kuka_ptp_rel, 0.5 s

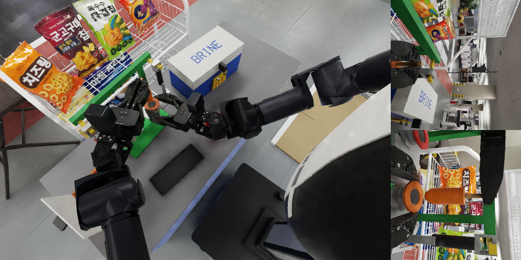R joints -23 -20 63 -82 -33 -11 -41, 554 8 111, 97 21 -12, 21 -98 0, 55. L joints -28 35 -40 -87 41 0 -34, 552 7 235, 45 -89 -5, -89 -45 0, 7. Camera 197 207 704, 26 -33 -91, -79 -62 0

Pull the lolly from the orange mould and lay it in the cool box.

R: PTP_REL {A1 -0.06, A2 -0.01, A3 0.01, A4 0.09, A5 -0.09, A6 -0.06, A7 0.11}
R: GRIP(68.4)
L: PTP_REL {A1 3.17, A2 6.08, A3 2.34, A4 -6.99, A5 3.14, A6 2.64, A7 1.69}
L: GRIP(0.0)
